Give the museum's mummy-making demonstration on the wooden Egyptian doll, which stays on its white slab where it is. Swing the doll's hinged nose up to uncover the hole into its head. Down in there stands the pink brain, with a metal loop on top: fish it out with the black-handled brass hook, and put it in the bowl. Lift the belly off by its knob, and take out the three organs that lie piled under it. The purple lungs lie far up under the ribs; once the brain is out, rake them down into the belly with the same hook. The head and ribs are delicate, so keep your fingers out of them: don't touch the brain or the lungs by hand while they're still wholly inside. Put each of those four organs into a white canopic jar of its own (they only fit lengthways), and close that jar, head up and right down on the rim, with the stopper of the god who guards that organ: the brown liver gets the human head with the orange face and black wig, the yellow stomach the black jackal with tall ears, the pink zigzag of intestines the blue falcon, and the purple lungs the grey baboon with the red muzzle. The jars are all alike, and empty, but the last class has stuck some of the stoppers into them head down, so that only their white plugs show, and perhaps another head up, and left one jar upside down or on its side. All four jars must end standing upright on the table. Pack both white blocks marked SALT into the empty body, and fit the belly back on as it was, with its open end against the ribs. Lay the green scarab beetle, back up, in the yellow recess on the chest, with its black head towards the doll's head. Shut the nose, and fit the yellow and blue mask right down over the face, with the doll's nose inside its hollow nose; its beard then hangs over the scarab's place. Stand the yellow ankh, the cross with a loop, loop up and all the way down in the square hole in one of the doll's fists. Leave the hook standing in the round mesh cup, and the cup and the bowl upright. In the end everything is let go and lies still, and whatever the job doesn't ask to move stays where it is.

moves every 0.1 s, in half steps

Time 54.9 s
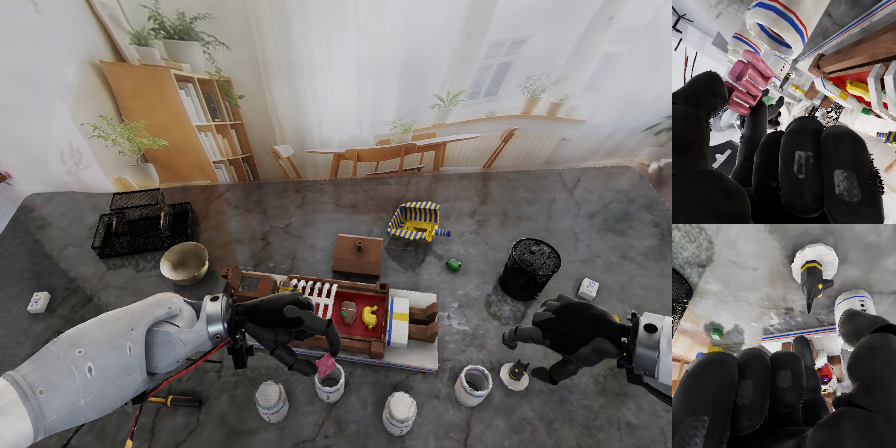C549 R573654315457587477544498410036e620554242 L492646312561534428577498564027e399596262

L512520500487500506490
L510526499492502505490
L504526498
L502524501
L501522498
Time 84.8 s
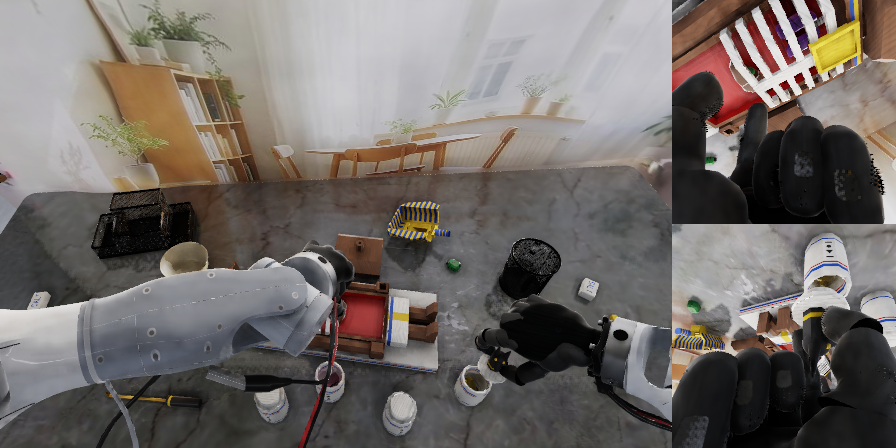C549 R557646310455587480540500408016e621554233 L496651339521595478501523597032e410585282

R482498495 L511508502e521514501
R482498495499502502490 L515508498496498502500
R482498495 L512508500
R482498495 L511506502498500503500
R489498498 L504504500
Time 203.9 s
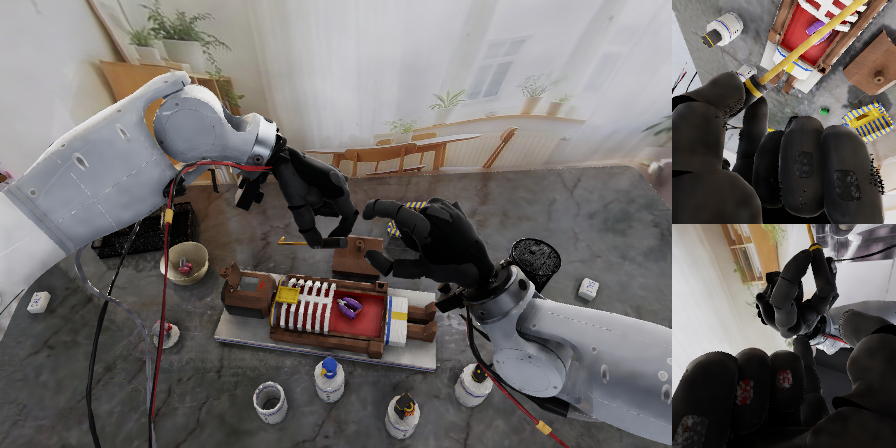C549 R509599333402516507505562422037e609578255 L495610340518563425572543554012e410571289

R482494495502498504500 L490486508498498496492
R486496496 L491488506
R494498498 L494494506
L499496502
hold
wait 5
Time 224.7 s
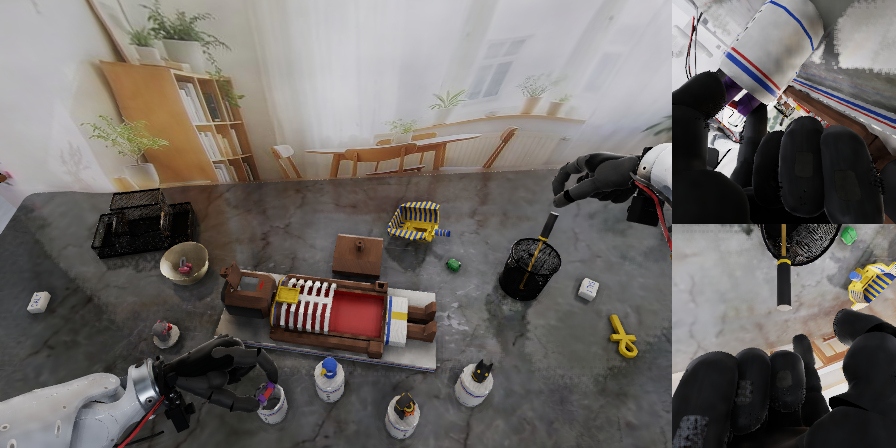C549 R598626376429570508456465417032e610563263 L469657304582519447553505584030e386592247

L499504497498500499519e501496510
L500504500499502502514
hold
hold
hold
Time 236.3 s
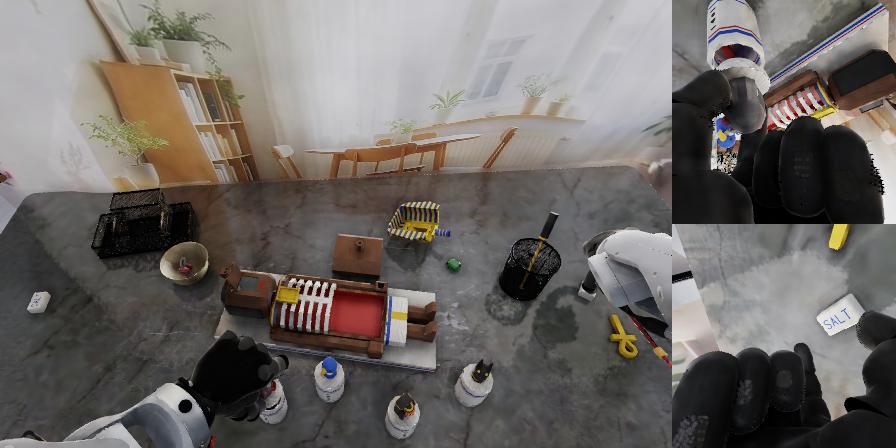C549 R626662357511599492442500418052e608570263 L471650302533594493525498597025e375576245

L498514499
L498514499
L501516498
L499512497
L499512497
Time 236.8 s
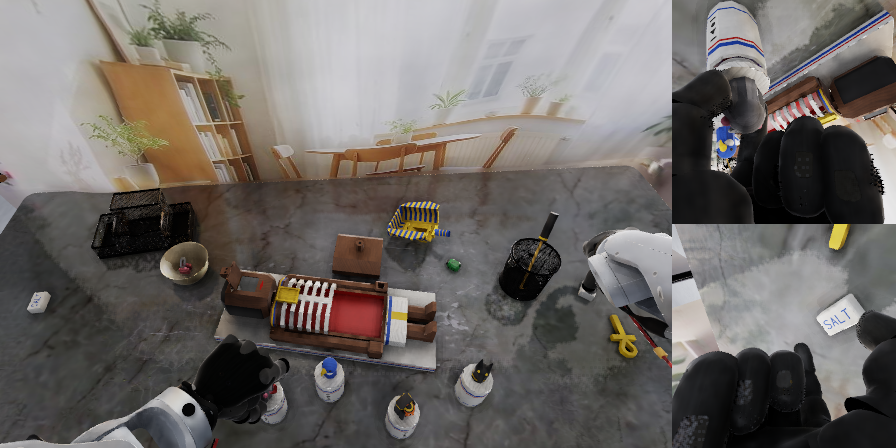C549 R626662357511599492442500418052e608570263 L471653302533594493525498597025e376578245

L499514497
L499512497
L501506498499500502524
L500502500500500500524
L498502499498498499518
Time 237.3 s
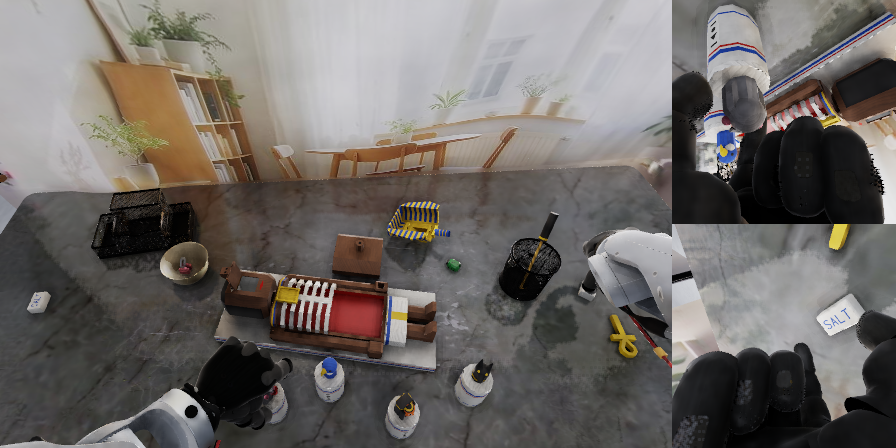C549 R626662357511599492442500418052e608570263 L471655302533594493525498597043e377578245

hold
hold
hold
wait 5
R500514500
R500526500
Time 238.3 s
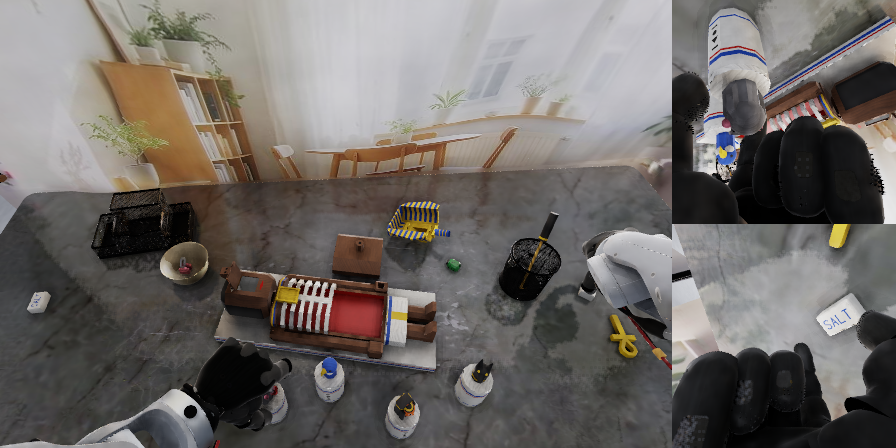C549 R626664357512599492442500418052e607571264 L471655302533594493524499597044e376578245

R499532497
R501528498
R501524498
R501520498
R499516497
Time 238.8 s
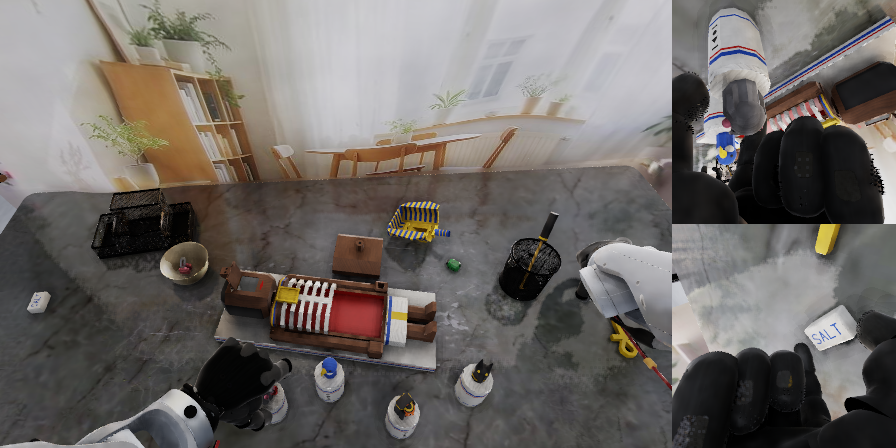C549 R626670357512599492443500418052e605574265 L471655302533594493524499597044e376578245

R500510500
R500510500
R500510500
R500510500500500500486
R499508502500500500486
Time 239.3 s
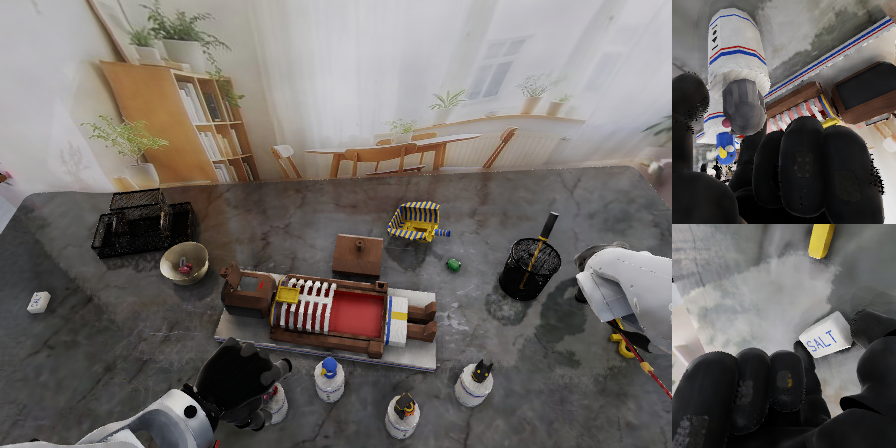C549 R626673357512599492443500418044e604576266 L471655302533594493524499597044e376578245

R499504502500500500460
R498502499500502500461
R500500500500502500466
R498500499499500502466
R498500499499500502466
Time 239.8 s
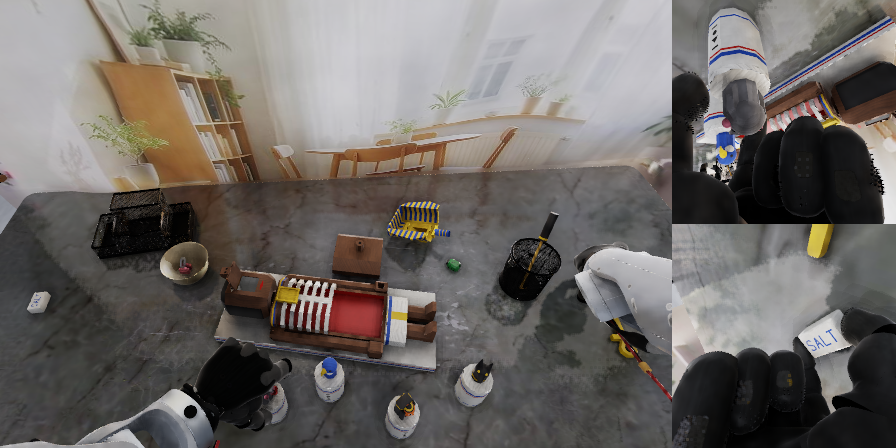C549 R626673357512599492443500418037e603576266 L471655302533594493524499597044e376578245

hold
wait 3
R500492500 L500470500
R500482500 L500440500
R502484504 L502452504
R504458505 L498452503
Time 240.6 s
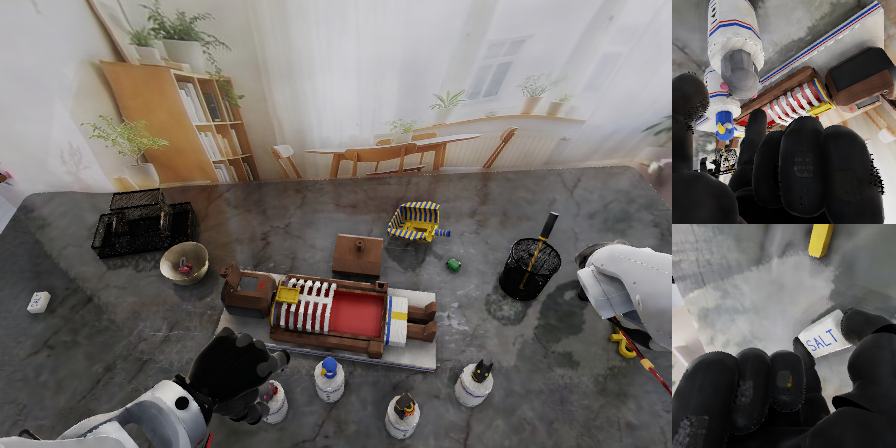C549 R626670356511599491442499418037e605574265 L471647302533594492524499597044e374574244

R503430502 L491440504501500503500
R497422505503496499490 L467456519503498507500
R489434502503494499490 L446490525501498510500
R484442499503492499490 L431510530500496512500
R492462502 L457506522502496508500
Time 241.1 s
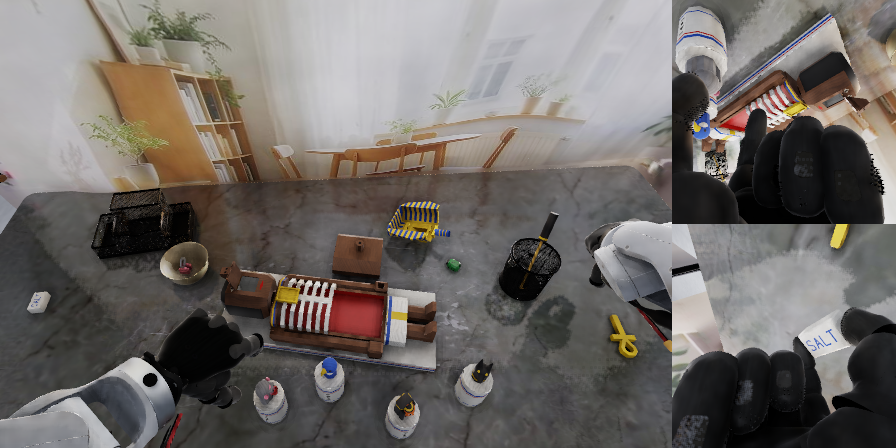C549 R623655356511599492445499416037e611565260 L460642306527596493522501597044e371566240

R481464497503490499490 L457506522502496508500
R463458491500484500490 L444508524499496509500
R454450490500482500490 L428512530500494512500
R473466497501490498490 L455506521502496508500
R467474496503488499490 L458506521502496508500
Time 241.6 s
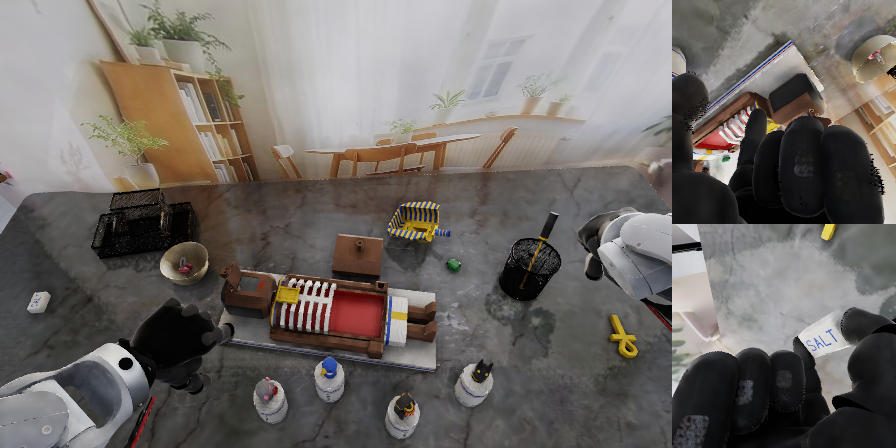C549 R615646354512599493455500411037e615561256 L448644311521598494519502598044e370562238

R454472490501484498490 L444510524501496510500
R443468489500482500490 L428512530500494512500
R464478496502488501490 L455506521500496507500
R463486495502490501490 L455506521500496507505
R449488494501486498490 L444510524501496510505
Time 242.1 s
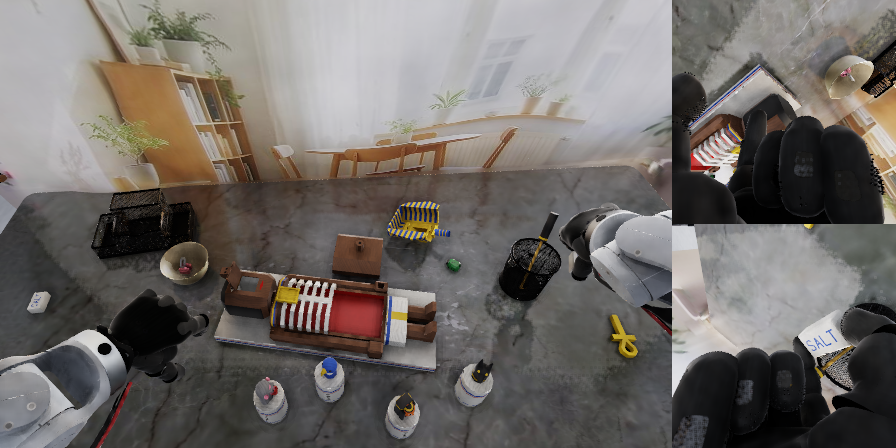C549 R605642352513599494465499406037e616559253 L437646315514599494516504599047e369560236

R433488493501484498490 L428510530501494513500
R460492496500490500490 L457506520500498507500
R457494496500490500490 L455506521500498507500
R447494494502488501490 L443510525501496510500
R429496492502484501490 L430510531502494511500
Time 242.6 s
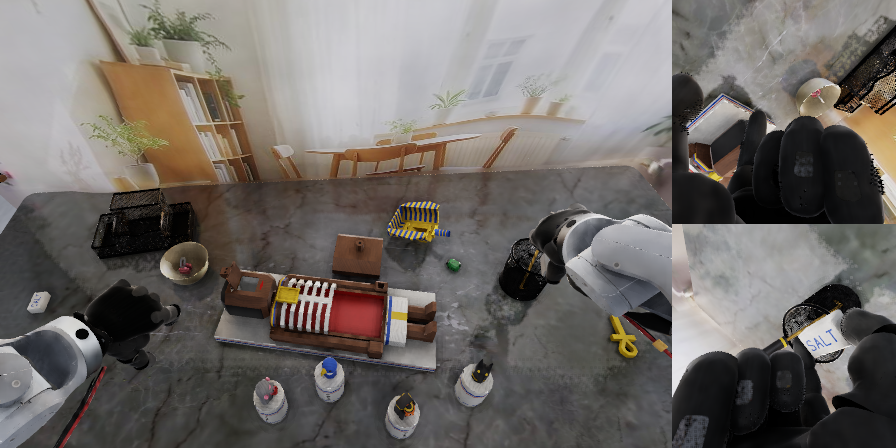C549 R590640350513599496477499403037e616559253 L421649322505600495512505599048e369558235

R457498496501490498490 L457506520500496507500
R457500496500492500490 L455506519500496507500
R447500494500490500490 L443508525501496510500
R431500494502486501490 L430510531501494513500
R457500496503490499490 L458506521500496507500
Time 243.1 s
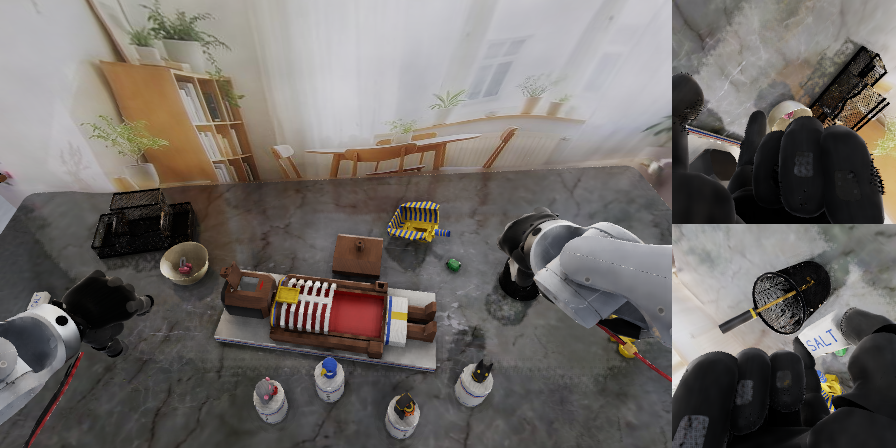C549 R577640348514599498486500401037e614560256 L408651327498600495507505600048e369558236

R457504496500492500490 L459508519500498507505
R445508493498490499490 L446510525499496509505
R429508492500486500490 L430510531500494512500
R458506495500492500490 L457506520500496507500
R458506495500492500490 L458506518500496507500
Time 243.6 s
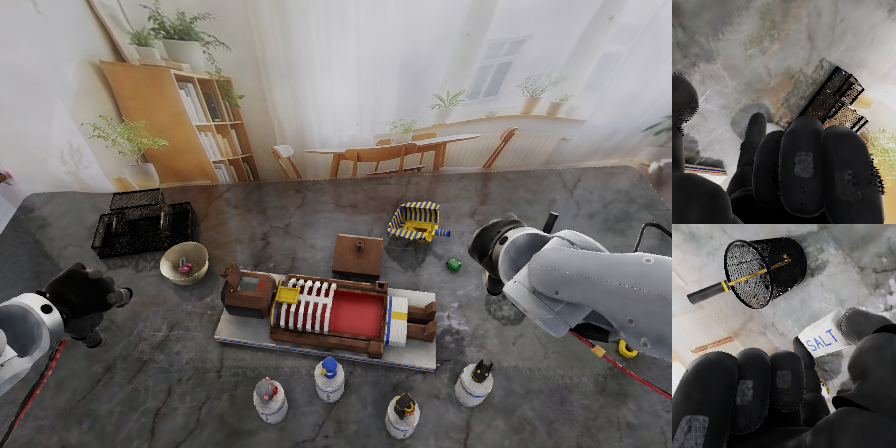C549 R565641347514599498493499400037e612562261 L396653332491599494504506600052e369559237

R446508496501490498490 L446510525501498510500
R429512492500488500490 L432510532501496510500
R457508494500492500490 L457506520500496507500
R458510495502492501490 L457506520500496507500
R447512497502492501490 L446510525501496510500
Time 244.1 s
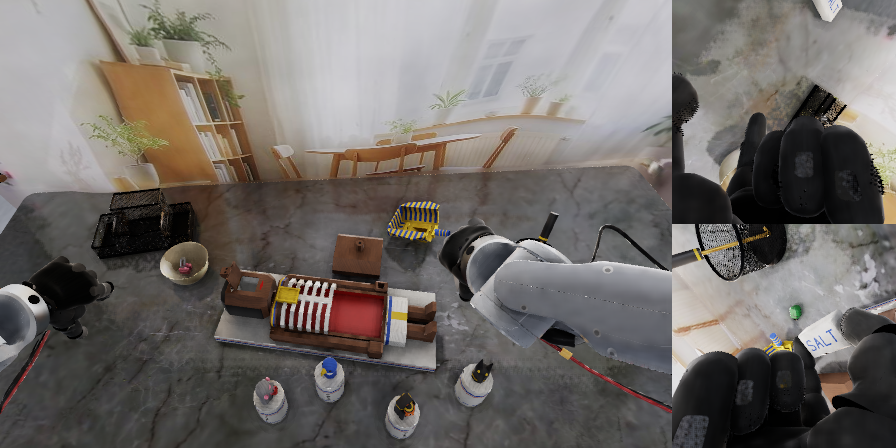C549 R552643345514599500501500400037e608564266 L383655338484598494501506600052e370562239

R432516492500490500490 L431510530501494513500
R459510497500494500490 L459506519500496507500
R460512496500494500490 L459506519500496507500
R450516497501492498490 L446510525499496509500
R431520494500490500490 L431510530501496510500
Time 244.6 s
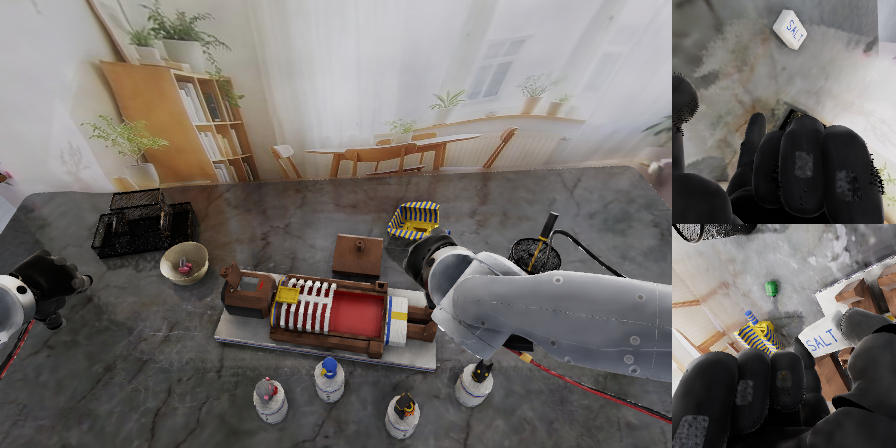C549 R538647344514599501508500400037e602568272 L369658343476597493497506600052e371565243

R459512497 L457504520500496507500
R461512499500494500490 L458506518500496507500
R450514497501492498490 L448510526499496509500
R438516493500490500490 L435510527501494510500
R459512497 L457506520500496507500
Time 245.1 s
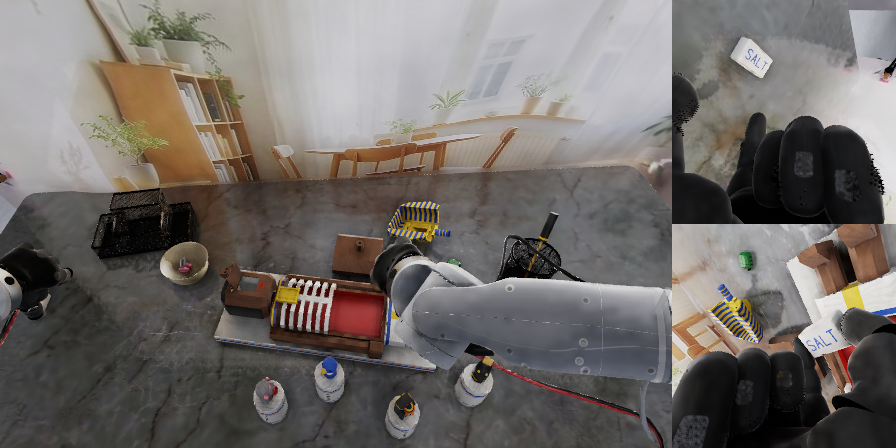C549 R526650342514599501514499401037e595572277 L356660349469595492492506600052e374569248

R469510499501496498490 L465506513498498506500
R469510499 L469506516501498506500
R469510497500496500490 L467504515501498506500
R475508498e486516503 L474504512500498504500
R481506500502496501490 L477504509
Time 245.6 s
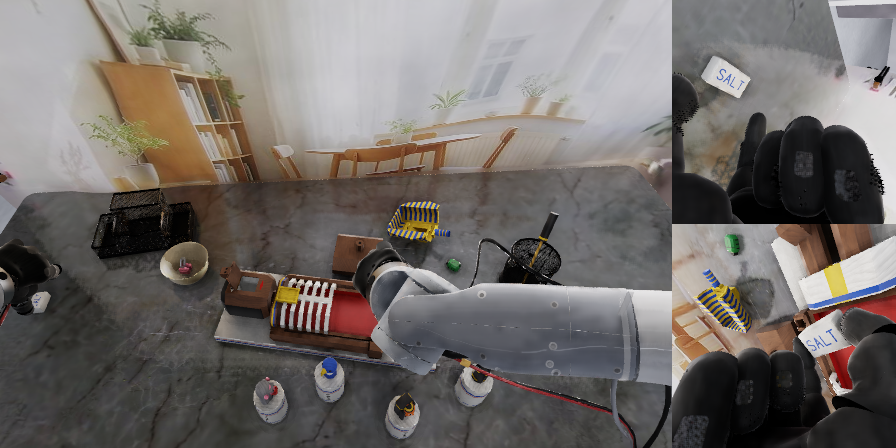C549 R519652342514599502517499401037e591574280 L349661352466594492491505599052e376571252

R483504501 L484504506500498504500
R486504503 L485504505
R486502503501498498490 L488504507
R487502501 L486502507
R487502501 L486502507500498504500
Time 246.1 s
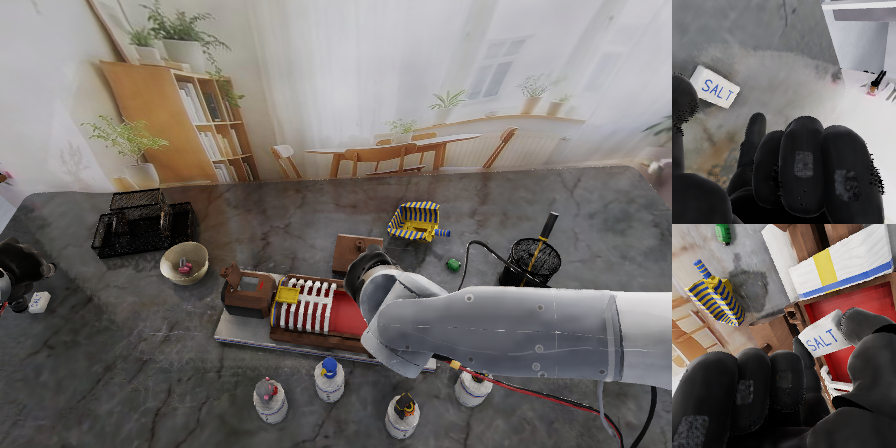C549 R515653341514599502518499402037e589576281 L345662353464593491489505599052e377573254

R492502502 L492502505
R498502503
hold
hold
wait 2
R499508502505498503490
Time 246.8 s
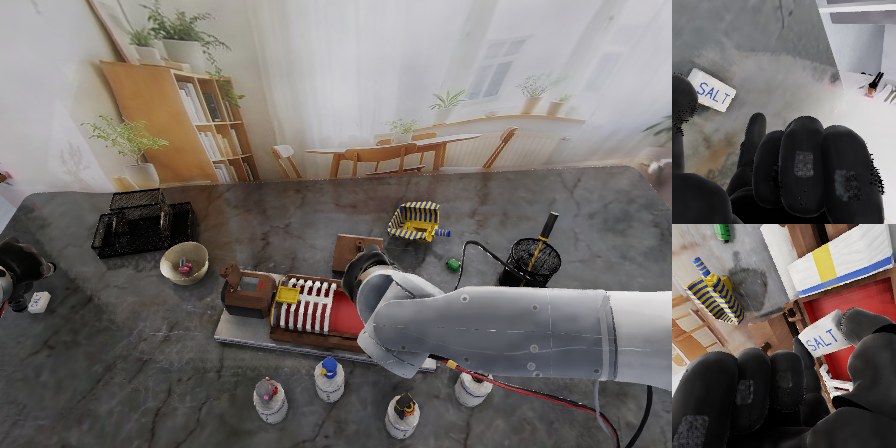C549 R514653342514599503519500402037e588576281 L345662354463592491489505599052e378573255

R499516502508496505490
R504532498
R506536499
R503528499
R501522498
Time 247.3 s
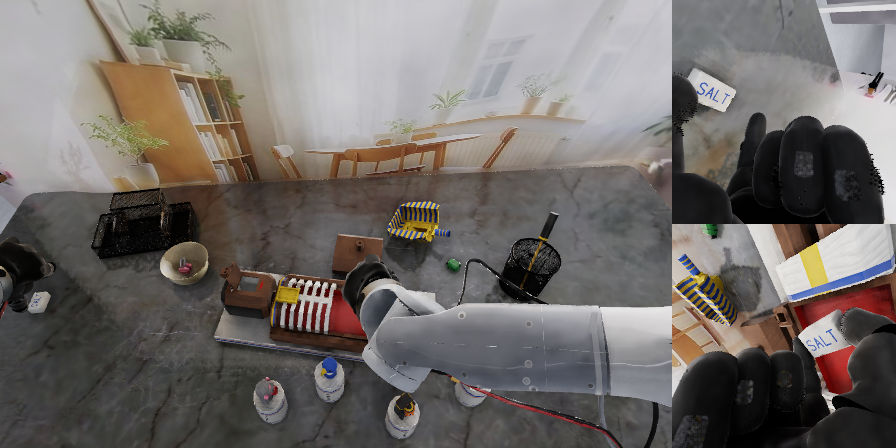C549 R514659342512599506520503402037e587579280 L345662354463592491489505599052e378573255

R500520500
R500518500
R500516500
R500516500
R500510500
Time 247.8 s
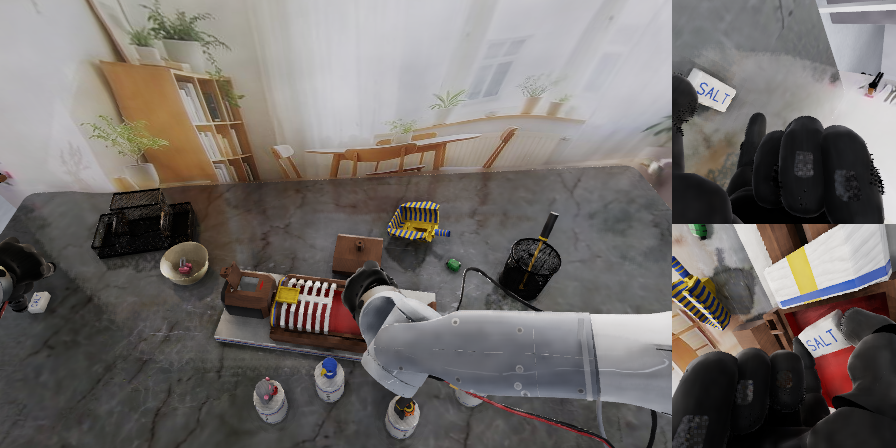C549 R514663342512599506520503402037e586581279 L345662354463592491489505599052e378573255

R502508501
R502510501
R500508500500500500514
R500504500500500500514
R500500500500500500511
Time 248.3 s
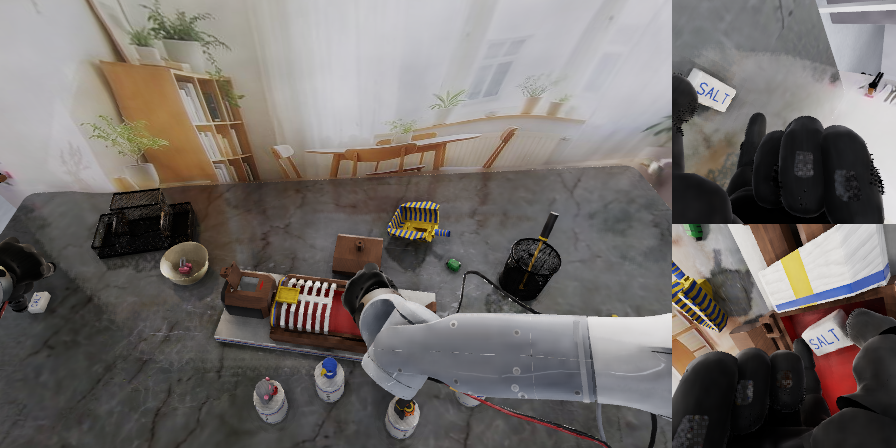C549 R514665342512599506520503402043e586582279 L345662354463592491489505599052e378573255

hold
hold
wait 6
L500510500
L500522500
L501532498
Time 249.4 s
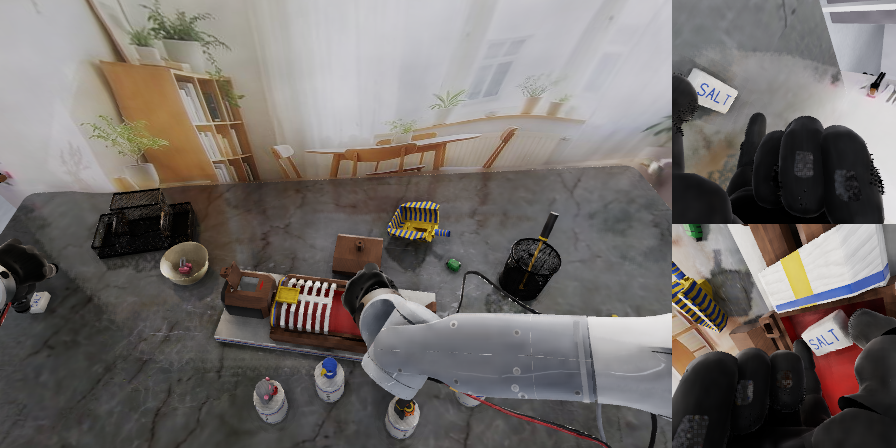C549 R515665342512599506520503402045e586582279 L345664354463592491489505599052e379575256

L500530496
L499526494
L498522496
L499518497
L501514498
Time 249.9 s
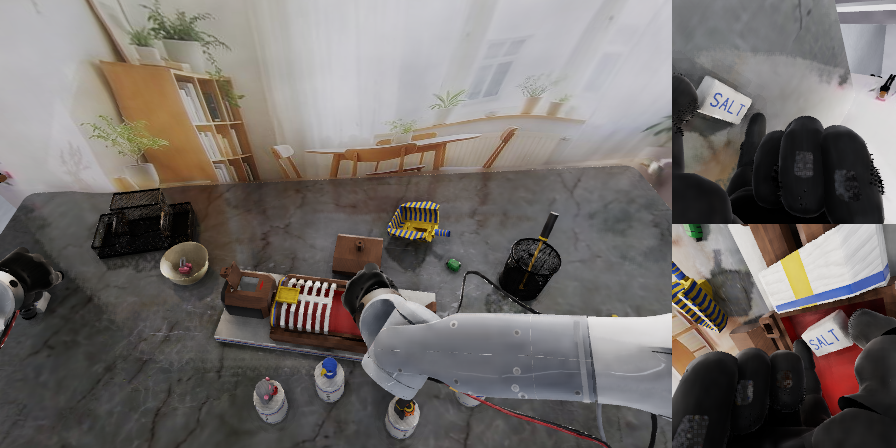C549 R515665342512599506520503402045e586582279 L345670354462592491489505599052e382578258

L501514498
L501516498499502497487
L499516497499502497487
L498510496500500500460
L499504497500498500460
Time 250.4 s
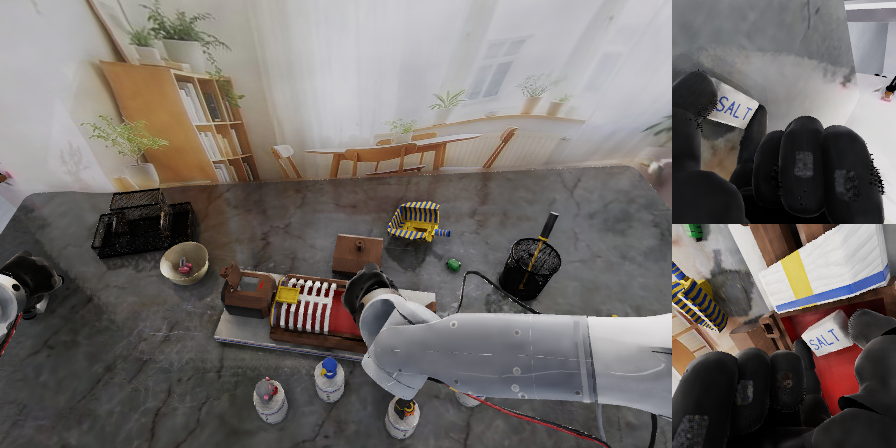C549 R515665342512599506520503402045e586582279 L345672354463593491489505599036e383580259

L501504498498500499467
L501504498498500499467
L501502498500500500467
L501502498
L502504497
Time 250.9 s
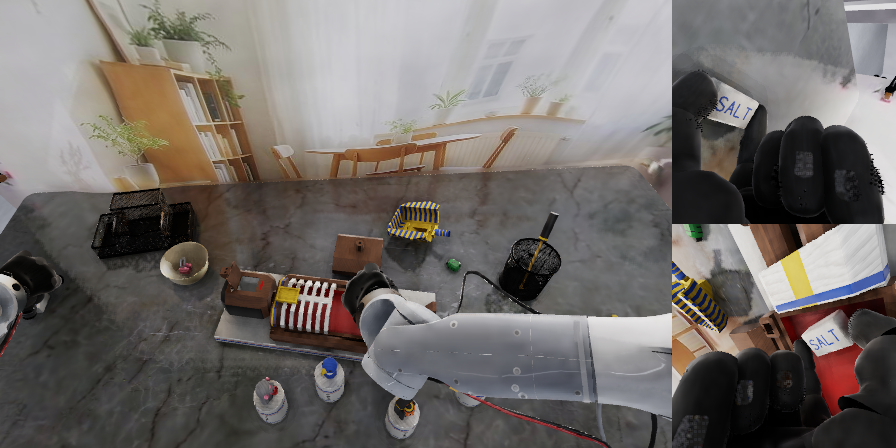C549 R515665342512599506520503402045e586582279 L345672354463593491489505599036e383580259

L502502497
hold
hold
hold
R500490500 L500494500
R500478500 L500484500
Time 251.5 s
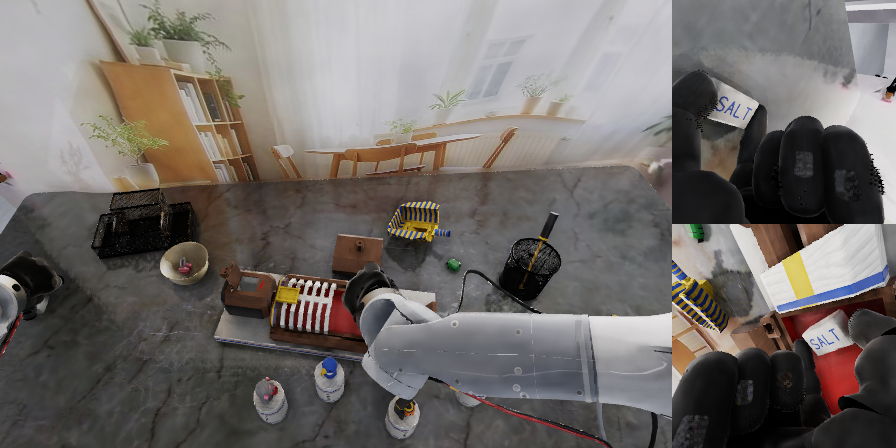C549 R515664341512599505520503402045e586582279 L345672353463593491489506599036e382579258

R499474502 L499454502
R498474503 L497428505
R498480503 L497436508
R498480503 L519442503
R499480502 L538440493500504500490
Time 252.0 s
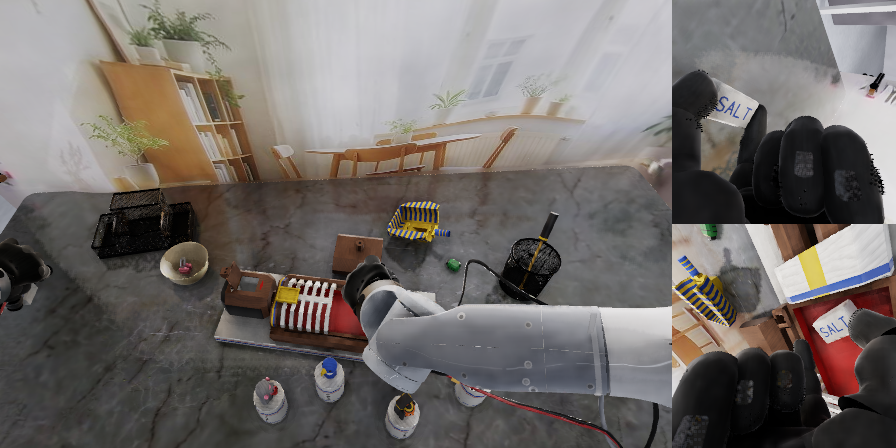C549 R515659342512599506520503402045e588579280 L347660352463592490489507599036e376571252

R499482502 L533446497
R499482502 L540460493503504499490
R499482502 L555466485503504499490
R499480502 L567466481503506499490
R499480502 L567468481503506499490
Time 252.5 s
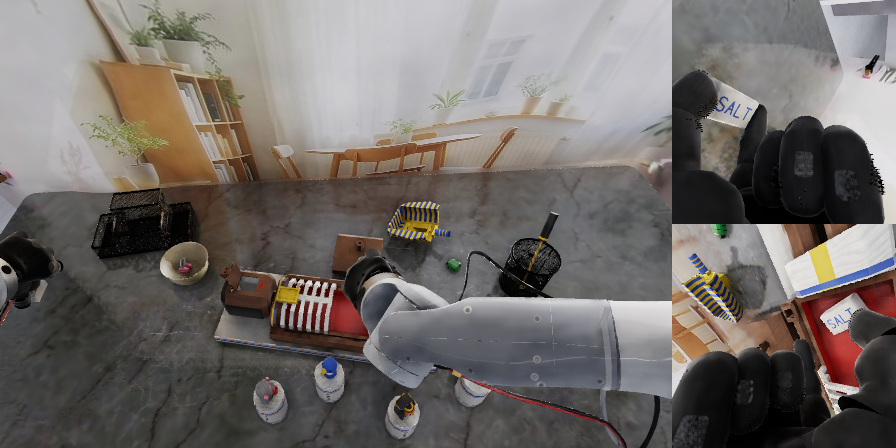C549 R515655342512599506520503402045e589577280 L359651348463592491493506600036e371564245

R499480502 L567468481503508499490
R499480502 L567468481503508499490
R502480501501500503500 L565468480
R504478500 L567470481500506500490
R506478502500500504500 L568470482500506500490
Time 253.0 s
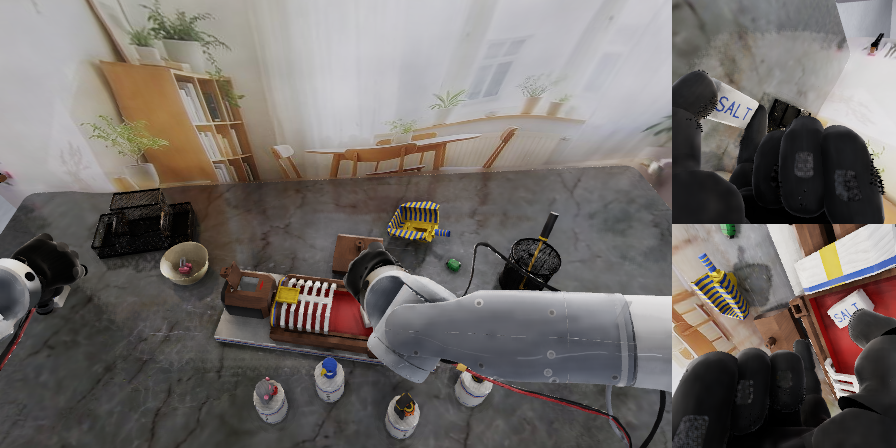C549 R515650341512599506520503402045e591575280 L374645342462592493497507600036e370560240

R511480502500502507500 L569472485503506499490
R516484501501502510500 L570474488503506499490
R519486500501500510500 L571478486503506499490
R520488499499500509500 L573480490503506499490
R520488499499502509500 L573484490503506499490
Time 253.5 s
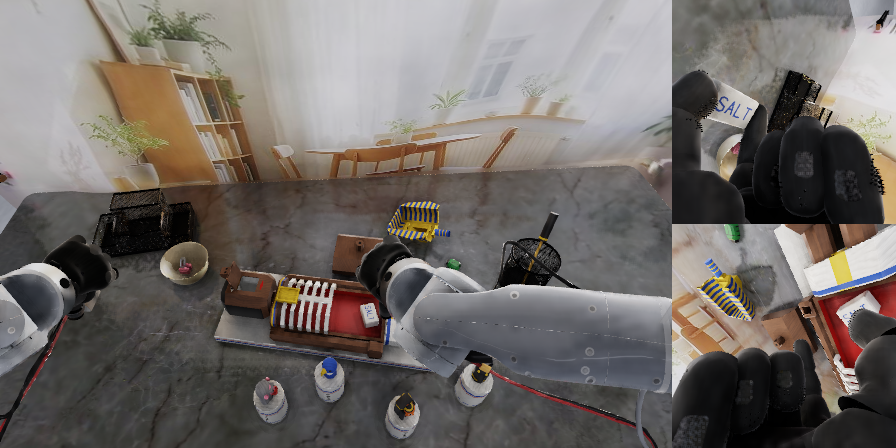C549 R520646342504600506519505402045e597573275 L393640337462592495502506600036e369559239

R517488499501502510500 L576486492503508499490
R510492499 L545492496
R511492498500500504500 L547494497501504498490
R513490499500500507500 L558492494501504498490
R519488500501502510500 L579492491501508498490
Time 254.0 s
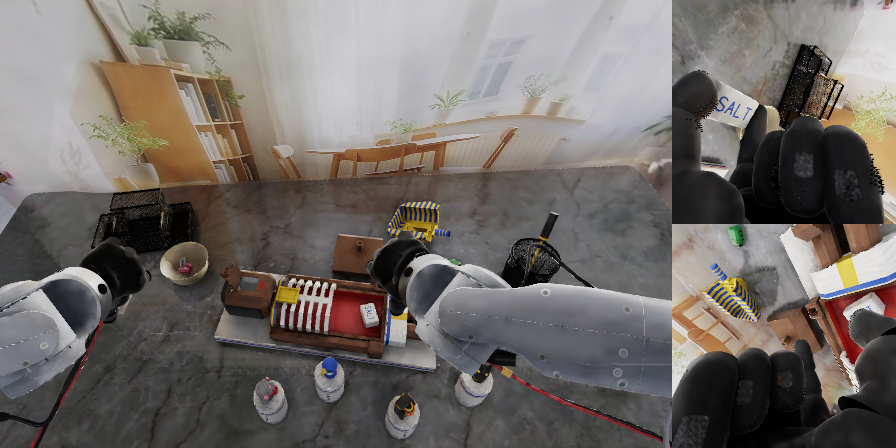C549 R523644341498600506518506402045e602572271 L406639335462592497506506600036e370562242

R513494499498502506500 L545492496
R513494499500500504500 L547494497501504498490
R513490499500500507500 L558494499503504499490
R519488500501502510500 L579494498501508498490
R510492499501500506500 L547496497
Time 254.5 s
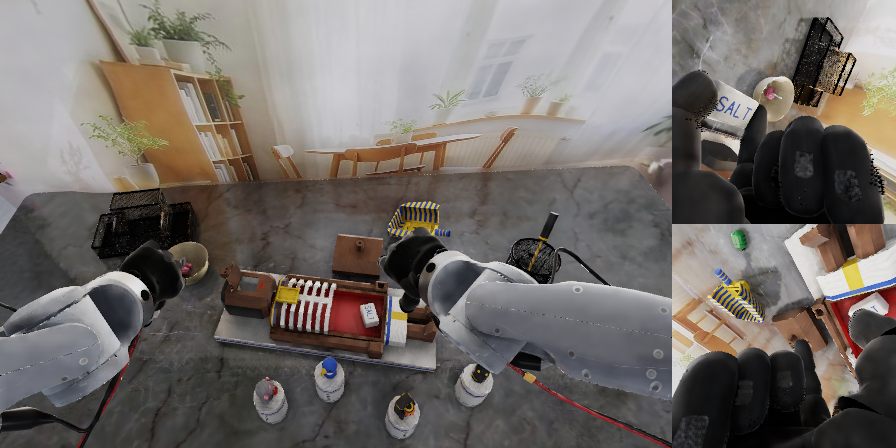C549 R527641341491599506517508402045e606570266 L422639333462592499511506599036e373567248

R513492499500500504500 L547496501
R513490499499500509500 L558496502503504499490
R521488501501502510500 L580496501502508497490
R513494499 L545496500
R511494498500502504500 L546498503503504499490
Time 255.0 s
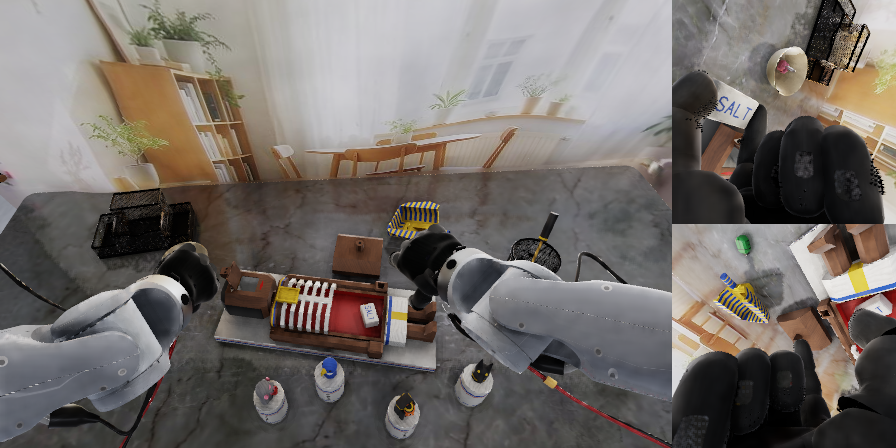C549 R531639341486599506516509402045e609568262 L436639333462593500515506599036e378572255

R513490499500500507500 L558500506502504501490
R519486500501500510500 L578502505501506498490
R512492500501502506500 L544498505
R512492500501502506500 L544500505501504498490
R513490499500500507500 L557502508502504501490
